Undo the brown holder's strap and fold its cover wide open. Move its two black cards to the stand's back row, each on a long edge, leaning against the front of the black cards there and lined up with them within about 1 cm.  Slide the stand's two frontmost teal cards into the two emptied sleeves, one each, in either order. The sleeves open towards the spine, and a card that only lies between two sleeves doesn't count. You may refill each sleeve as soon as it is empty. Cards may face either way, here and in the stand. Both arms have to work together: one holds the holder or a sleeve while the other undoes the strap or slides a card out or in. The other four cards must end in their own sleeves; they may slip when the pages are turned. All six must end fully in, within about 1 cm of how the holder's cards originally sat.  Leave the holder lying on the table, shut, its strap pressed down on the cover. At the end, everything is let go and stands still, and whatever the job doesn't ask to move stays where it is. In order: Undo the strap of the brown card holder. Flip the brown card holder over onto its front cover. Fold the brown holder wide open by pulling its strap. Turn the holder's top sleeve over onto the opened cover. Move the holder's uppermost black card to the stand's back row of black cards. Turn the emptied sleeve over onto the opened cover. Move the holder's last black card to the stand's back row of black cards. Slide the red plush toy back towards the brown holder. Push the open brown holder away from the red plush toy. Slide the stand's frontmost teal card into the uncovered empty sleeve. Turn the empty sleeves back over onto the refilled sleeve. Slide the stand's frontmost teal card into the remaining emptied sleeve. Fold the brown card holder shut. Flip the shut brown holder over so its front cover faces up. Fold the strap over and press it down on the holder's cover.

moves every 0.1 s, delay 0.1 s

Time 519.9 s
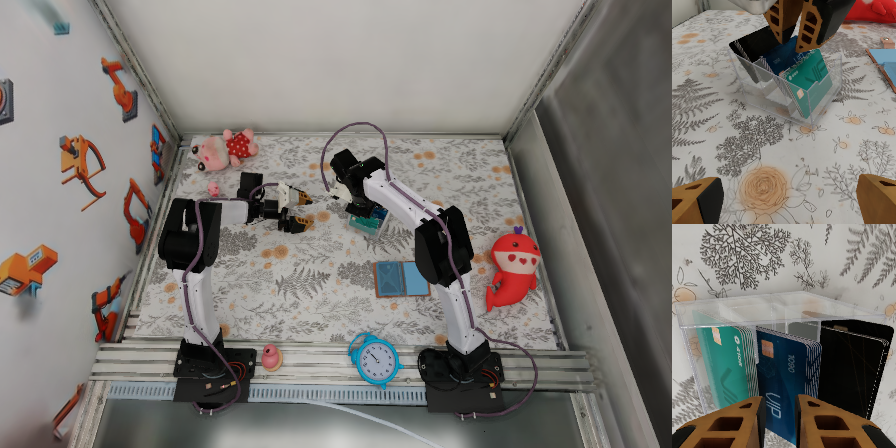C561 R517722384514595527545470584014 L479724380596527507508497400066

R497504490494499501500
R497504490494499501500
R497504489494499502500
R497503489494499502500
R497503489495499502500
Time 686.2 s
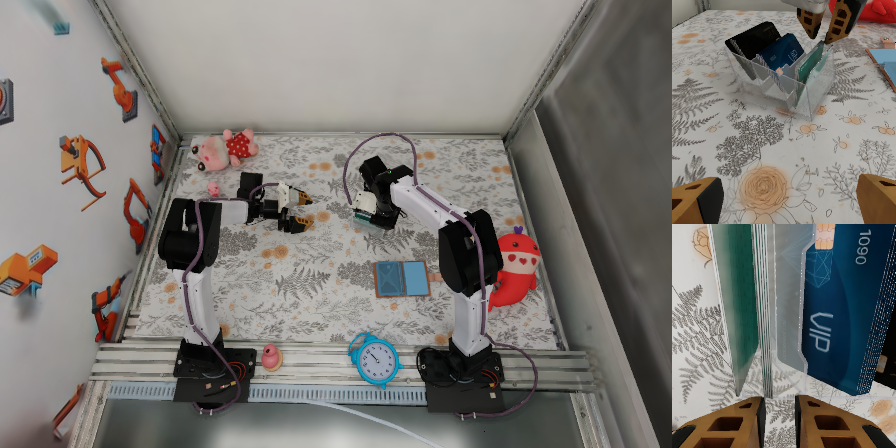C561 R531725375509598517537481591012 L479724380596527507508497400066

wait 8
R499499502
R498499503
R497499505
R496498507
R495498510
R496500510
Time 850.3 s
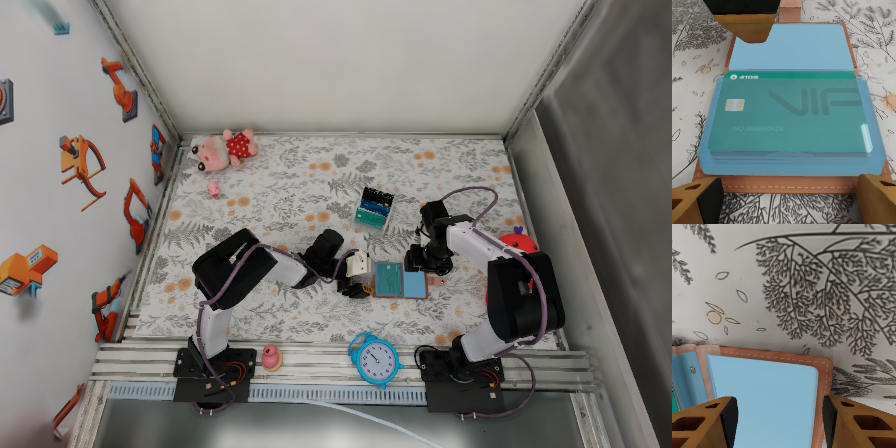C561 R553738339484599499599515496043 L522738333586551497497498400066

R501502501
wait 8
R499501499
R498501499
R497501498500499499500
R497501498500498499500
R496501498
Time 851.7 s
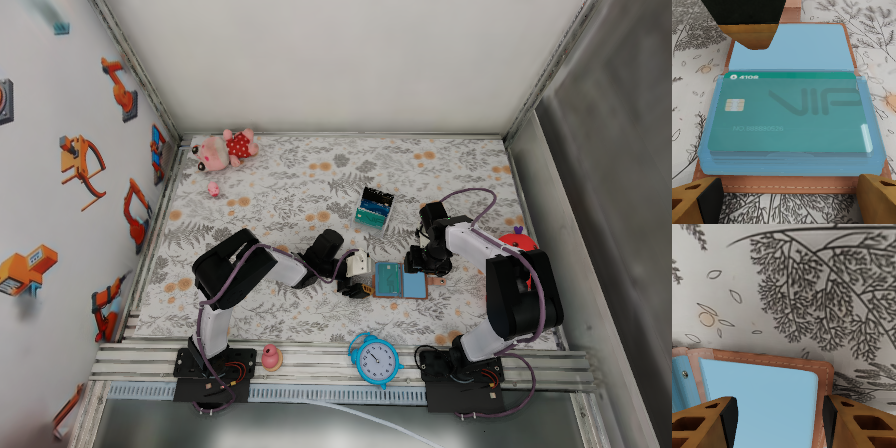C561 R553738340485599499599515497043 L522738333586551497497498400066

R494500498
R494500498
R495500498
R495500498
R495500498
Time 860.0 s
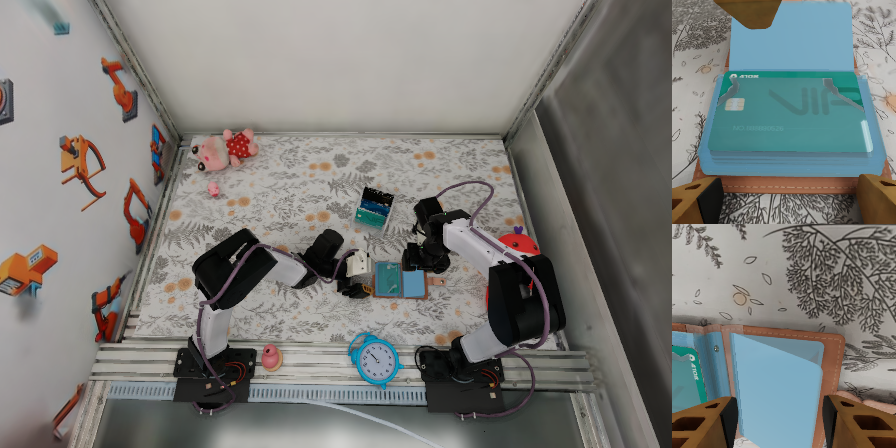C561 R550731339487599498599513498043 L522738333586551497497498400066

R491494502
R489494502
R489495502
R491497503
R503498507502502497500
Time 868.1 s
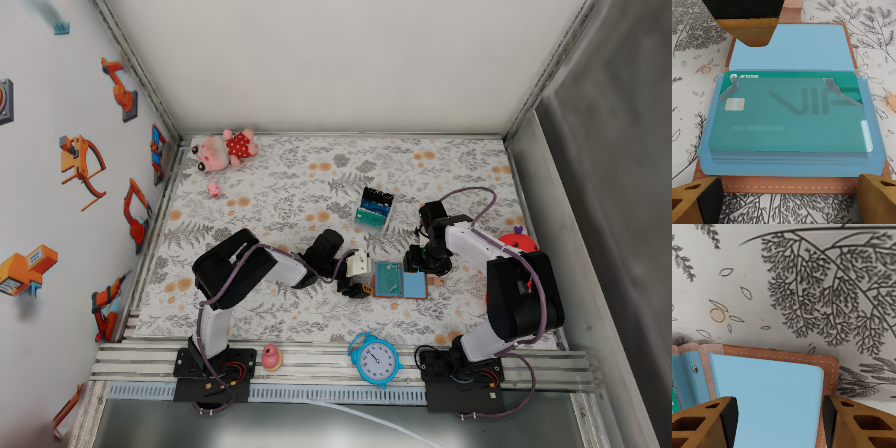C561 R552737340484599499599516496043 L522738333586551497497498400066

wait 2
R501502499
R501503499
R500504500
R500504500
R500503501
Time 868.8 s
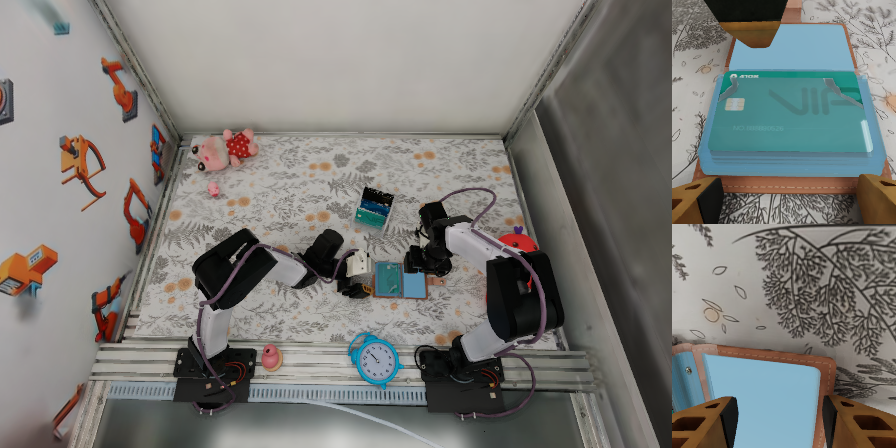C561 R553737339485599499599515496043 L522738333586551497497498400066

R500502500
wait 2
R499501499
R497501499500499500500
R496501498
R495501498500498500500
R495501498
R496501498
R496500498
R496500498
R496500498
R496499499
R496499499
R496499499
R496498499
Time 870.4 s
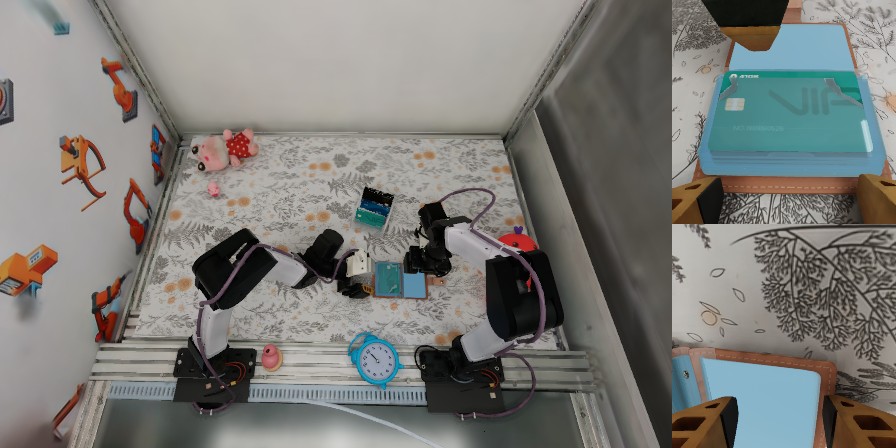C561 R553738339485599500599515497043 L522738333586551497497498400066

R496498499
R496498499
R496497499
R496497499
R497496499
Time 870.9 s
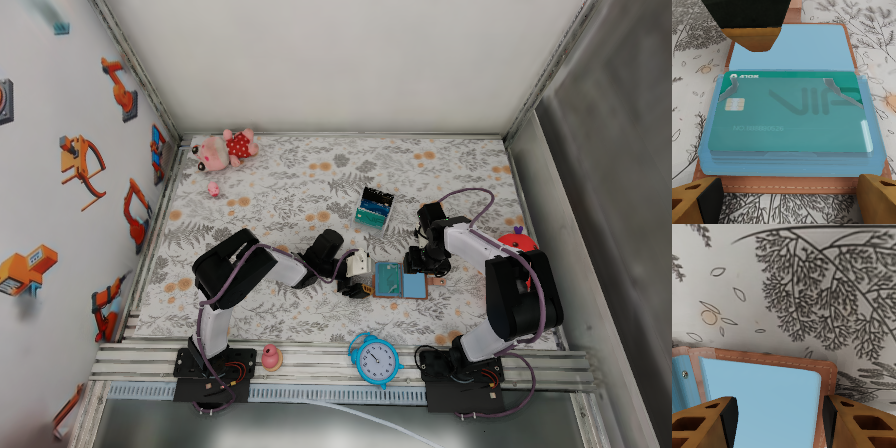C561 R553738339486599500599514498043 L522738333586551497497498400066

R497497499
R497497499
R497497499
R497497499
R497496499
R497497499
R498497499
R498497499
R498497499
R498497499
R498497499
R498497499
R498497499
R498496500
R498495500
R498495500
R498494502
R497493504
R497491504
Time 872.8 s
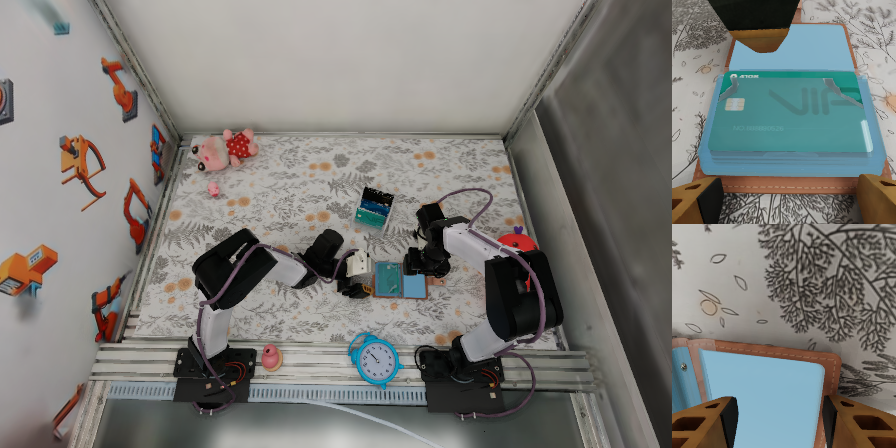C561 R552738338487599498599513498043 L522738333586551497497498400066

R497491504
R497490504
R496489504
R496488505
R497488506
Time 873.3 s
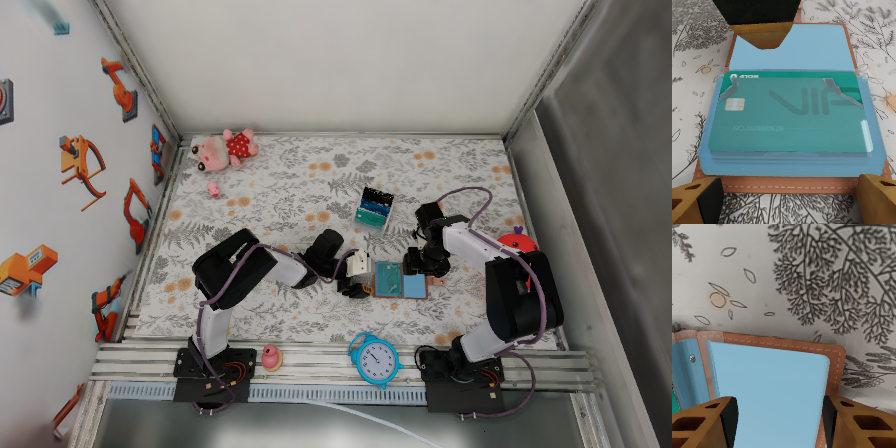C561 R552736338486599497599513499043 L522738333586551497497498400066

R497488506
R497489505
R497489505
R497489505
R497488505
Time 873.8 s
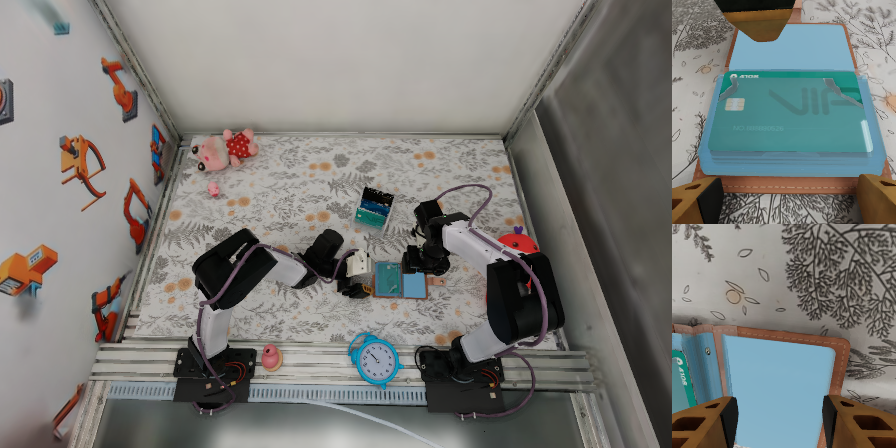C561 R551734338486599497599514499043 L522738333586551497497498400066

R496488505
R496488505
R496489505
R496489505
R497491505
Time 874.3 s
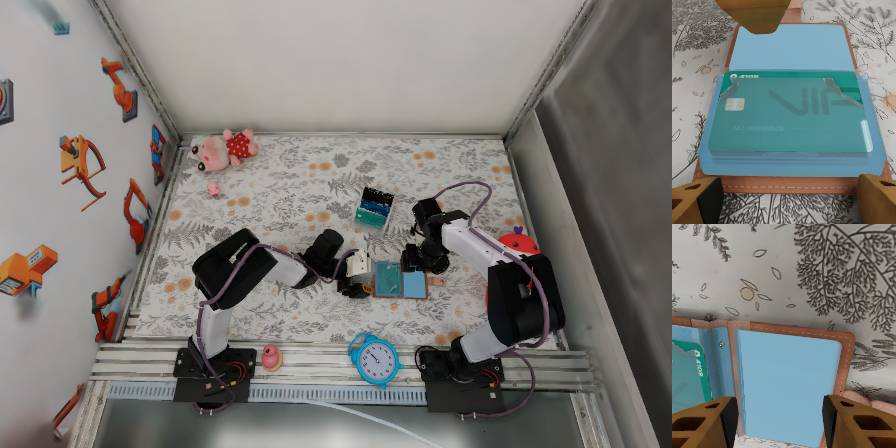C561 R550732338486599497599514499043 L522738333586551497497498400066

R498492505
R499493505
R499493505
R499493506502502501500
R499493506
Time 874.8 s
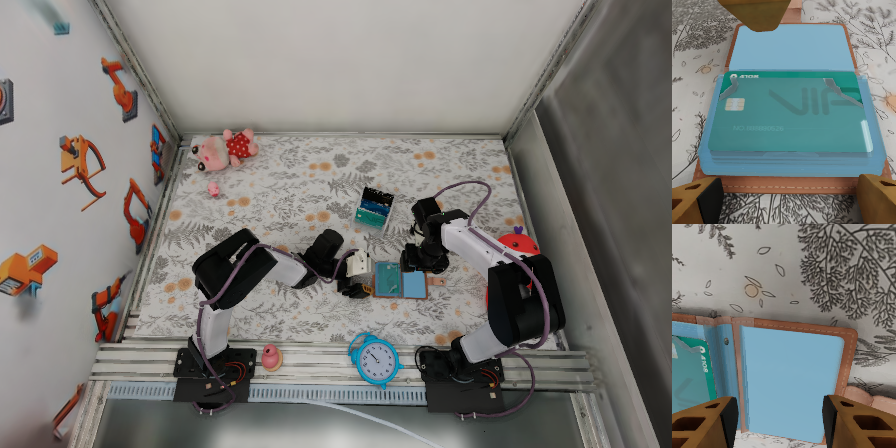C561 R549731338486599497599514499043 L522738333586551497497498400066

R499495506
R499497504
R499497503
R500497503
R500497503
R499497503
R499497503
R499497503
R499497504
R500497503
R500497503
R502501503
R505504503
R508507503502502501500
R510511503
R512514503
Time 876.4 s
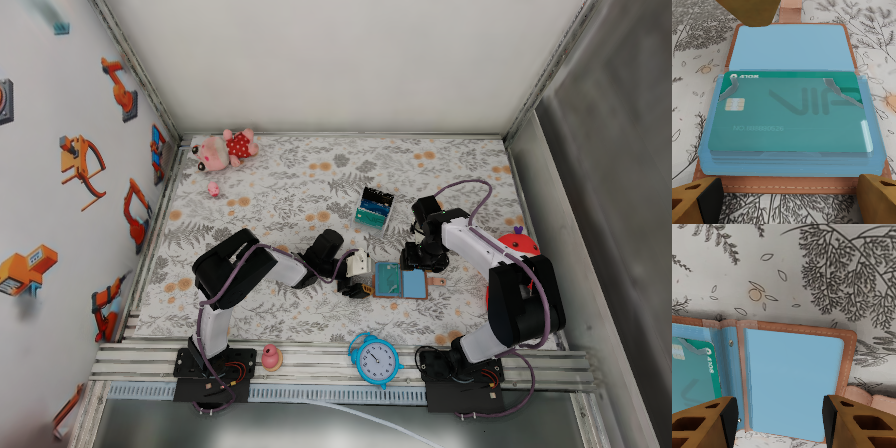C561 R550731338486599498599514497043 L522738333586551497497498400066

R512514504502502500500
R509511505
R506511505
R506513503
R506515502
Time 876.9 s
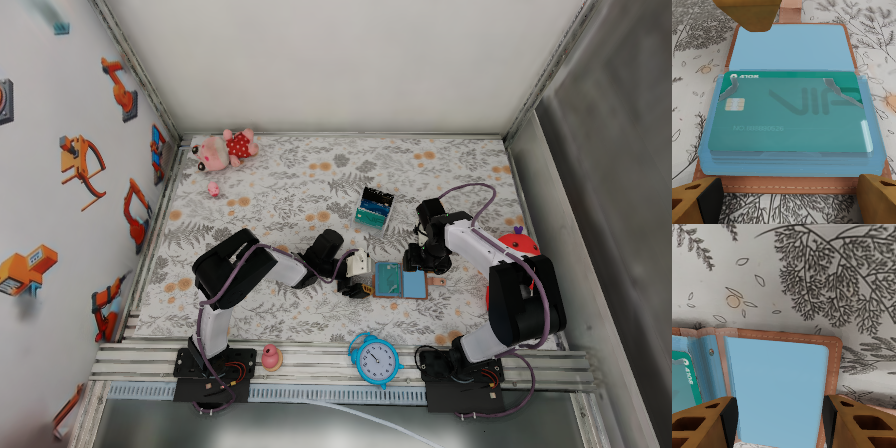C561 R551733339486599499599514496043 L522738333586551497497498400066

R507516502
R506515503
R506514502
R506515501
R506515500
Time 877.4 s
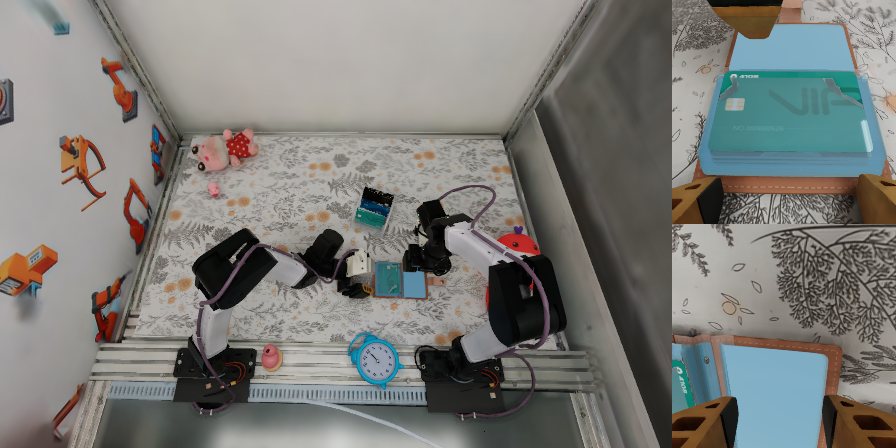C561 R552735339485599500599515496043 L522738333586551497497498400066

R506514500
R506514501
R506513500
R506513500
R506513499
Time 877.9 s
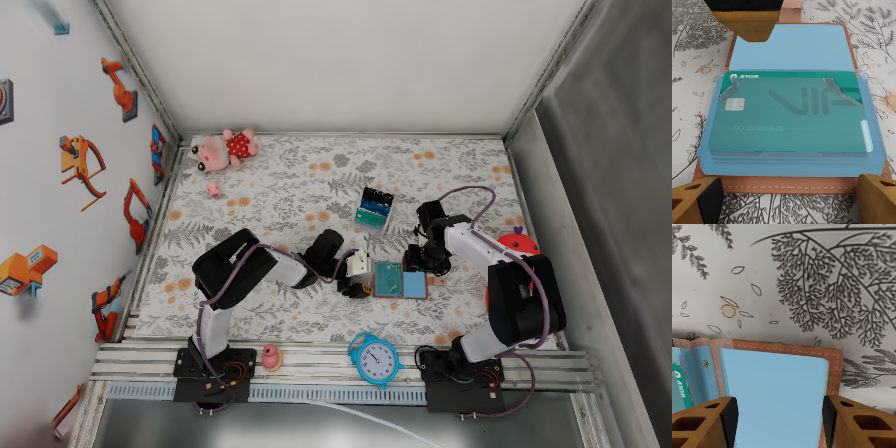C561 R551735339485599501599515496043 L522738333586551497497498400066

R506513499
R506513499
R506513499
R506513499
R505510500
R503505501
R501502502
R501501502
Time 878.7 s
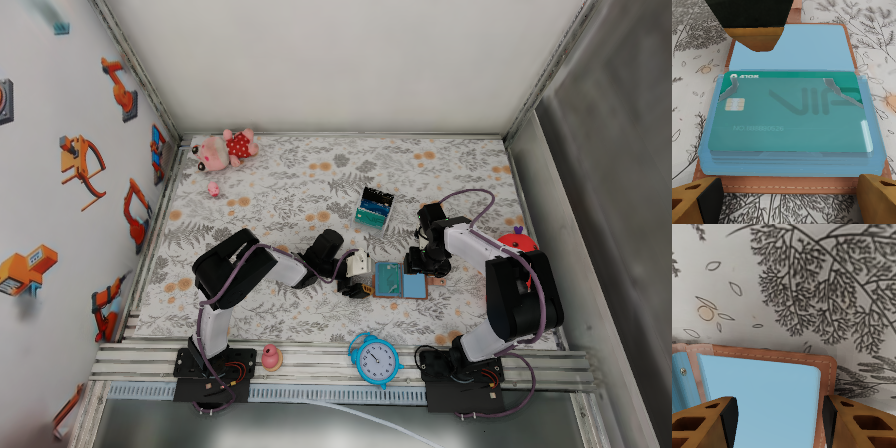C561 R553738339486599499599514496043 L522738333586551497497498400066

R501501501
R502501501
R502501501
R501501501
R501501501
R501501501
R502501501
R501501501
R499501501
R497501500
R495501500
R493501500
R494500501
R494500501
R494499501
R494499501
R494498501
R494498501
R493497502
R493497502
R493496502
R494496502
R494495502
R493493502
R493492502
R493491502
R493487503
R492484502
R491481502
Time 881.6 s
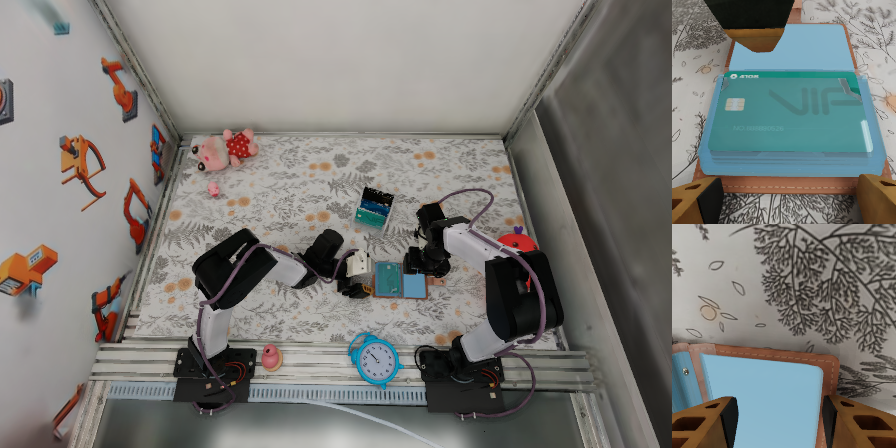C561 R552737339486599499599513496043 L522738333586551497497498400066

R490480502
R488478503
R486477503
R484476503
R482476503502500503500
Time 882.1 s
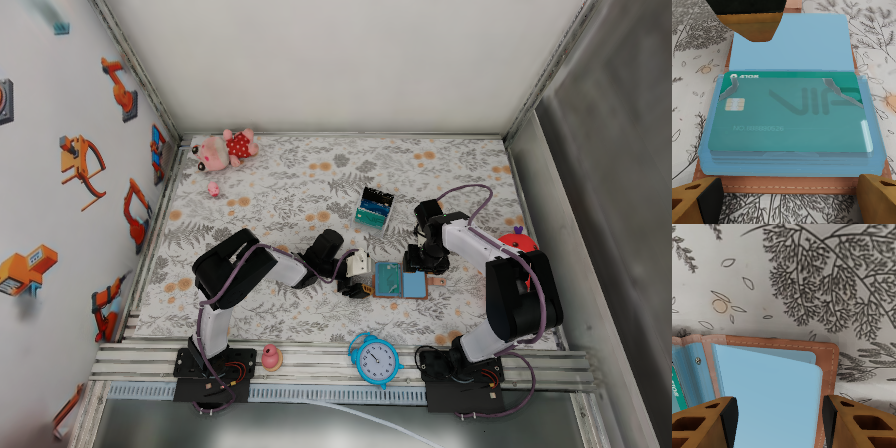C561 R552734339489599497599511495043 L522738333586551497497498400066

R480476503503500504500
R478476503503500504500
R478477502503500504500
R482477501502501503500
R483479500502502502500
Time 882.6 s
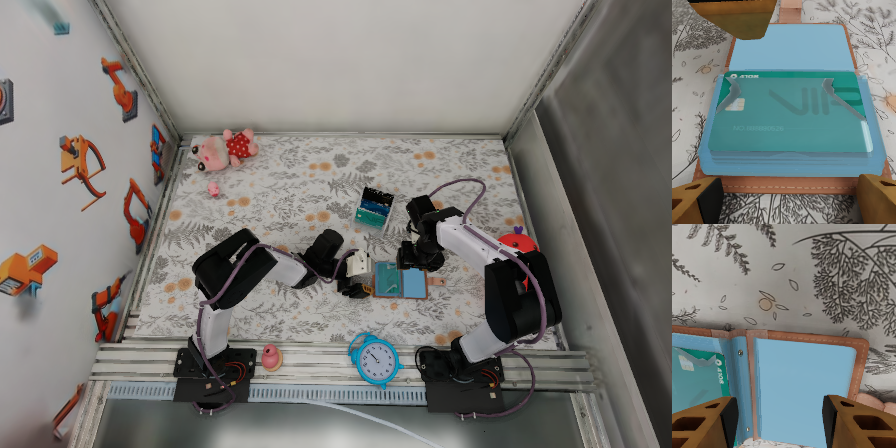C561 R546731340487599498599513497043 L522738333586551497497498400066

R483480499
R486483499
R488484499
R488486499
R488486499
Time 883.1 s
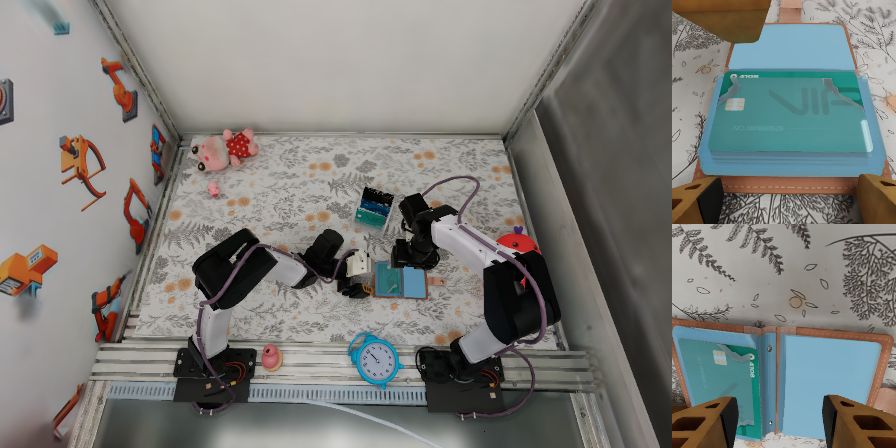C561 R542729340487599499599513497043 L522738333586551497497498400066

R487487500
R487488500
R487489500
R490490500
R493491500
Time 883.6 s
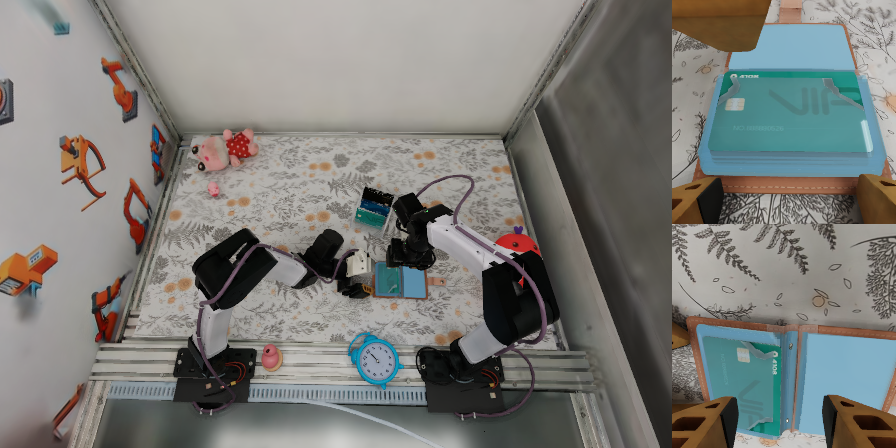C561 R539728340486599500599514497043 L522738333586551497497498400066

R494492500
R495492500
R495492499
R495492499
R495492500
R495492499
R495492499
R495492499
R495492500
R495492499
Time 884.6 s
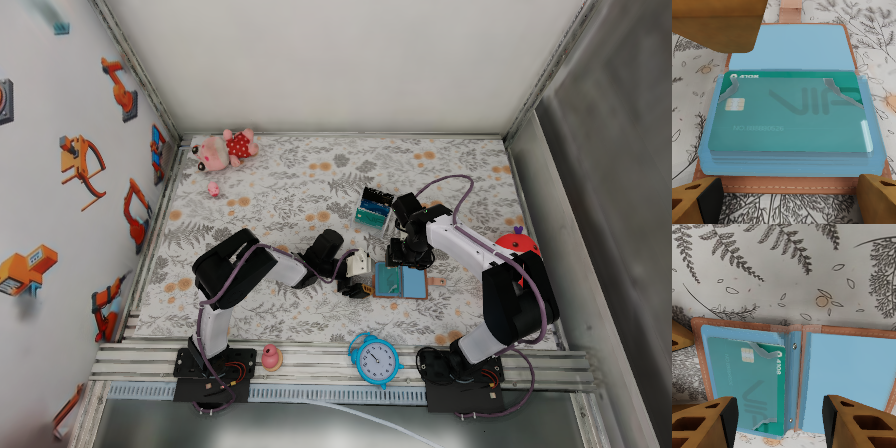C561 R539727340486599500599514496043 L522738333586551497497498400066

R496494500
R498495499
R498496499
R498495499
R498495499
R498496499
R498495499
R498495499
R498495499
R497495499
R498495499
R498496500
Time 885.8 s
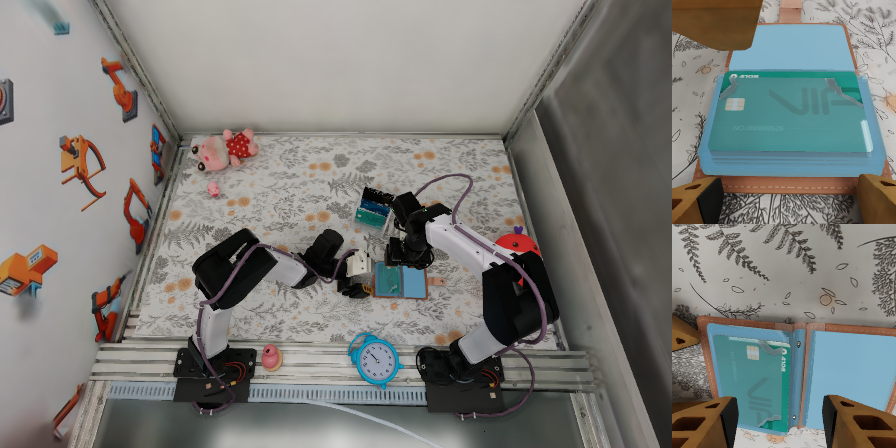C561 R538727340486599500599514496043 L522738333586551497497498400066

R498496500
R498496500
R508500500
R518504500
R527507499
R533510498
R522506499
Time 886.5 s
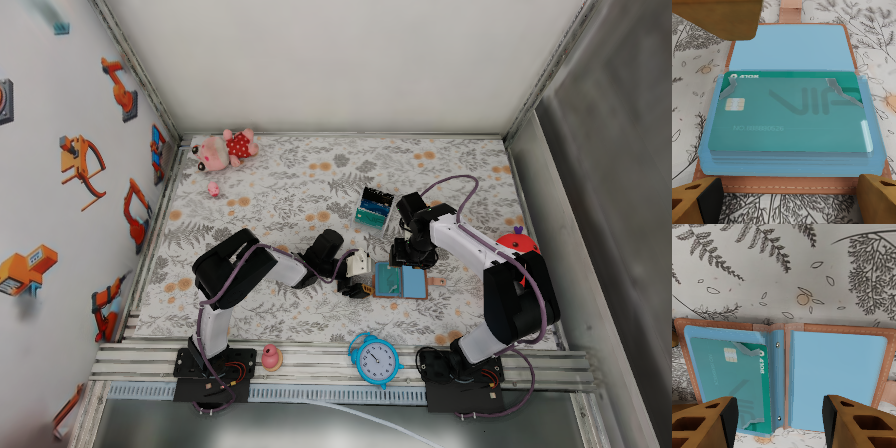C561 R545729339488599497599512493043 L522738333586551497497498400066

R515505502503497502500
R512506503504496503500
R511506502504498502500
R510506502504498502500
R508505503504498502500
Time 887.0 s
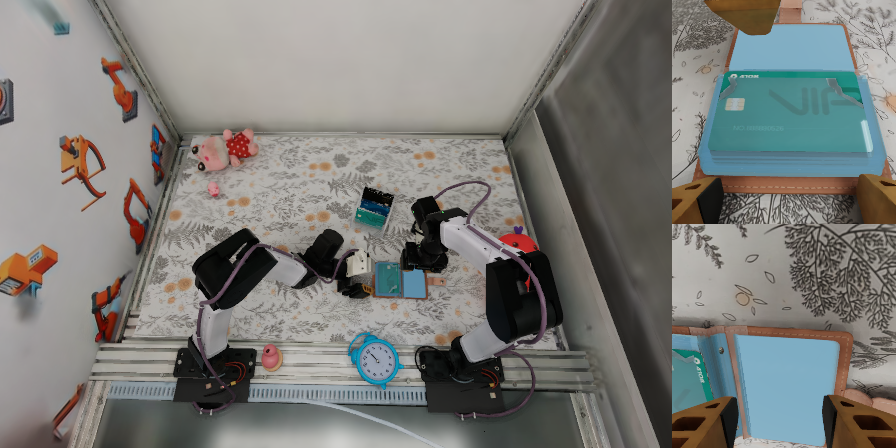C561 R550733338487599496599512494043 L522738333586551497497498400066

R509505504504498502500
R508505503504499502500
R505503502503498502500
R503504502503499502500
R503504502503499501500
